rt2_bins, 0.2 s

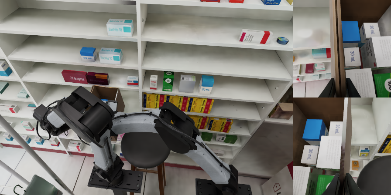R 241 279 182, 82 10 -57, 8 -99 -8, 8. L 240 414 182, 81 -14 -57, -11 -99 9, 13. Camera -265 55 886, 68 8 -73, 12 -99 0

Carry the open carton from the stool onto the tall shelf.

0 126 128 122 129 130 129 249 127 127 122 129 130 129 238
